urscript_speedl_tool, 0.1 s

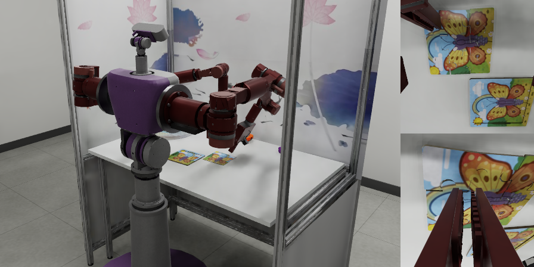R 158 796 1949, -45 89 7, -43 -15 -89, 4. L 105 677 1921, -1 100 1, -61 1 -79, 85. Camera 845, 0 34 94, 100 0 0

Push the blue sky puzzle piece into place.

speedl(in_tool([0.126, 0.043, -0.145, 0.00, 0.00, 0.00]), a=5) # right
rq_move(245) # right
speedl(in_tool([0.000, 0.000, 0.000, 0.00, 0.00, 0.00]), a=5) # left
rq_move(20) # left
